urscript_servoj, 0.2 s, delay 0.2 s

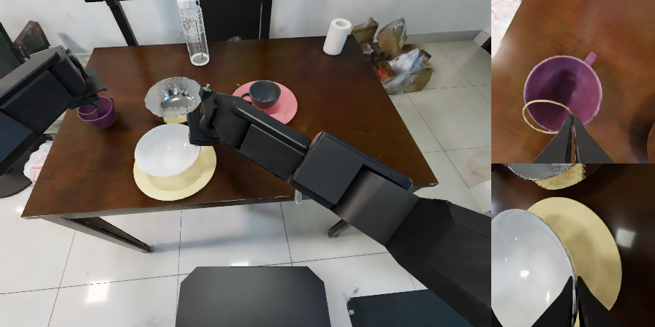R joints -40 -3 59 -74 -62 -39 60, 555 151 78, 14 52 -85, 28 -84 -47, 5. L joints 49 -40 -49 61 64 47 -60, 674 450 102, 31 21 -93, 58 -82 1, 2. Torso joints 60. Base. Camera 218 26 548, 50 0 -87, 0 -100 0
servoj([-0.6981, -0.0589, 1.0339, -1.2918, -1.0739, -0.6741, 1.0546]) # right
rq_move(243) # right
servoj([0.8563, -0.7018, -0.8619, 1.0723, 1.1224, 0.8118, -1.0503]) # left
rq_move(250) # left
set_torso([0.060])
set_base([0.000, 0.000, 0.0000])

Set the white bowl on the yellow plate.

servoj([-0.6996, -0.0633, 1.0361, -1.2910, -1.0709, -0.6740, 1.0546]) # right
rq_move(255) # right
servoj([0.8563, -0.6944, -0.8595, 1.0676, 1.1224, 0.8118, -1.0503]) # left
rq_move(255) # left
set_base([0.000, 0.000, -0.0006])
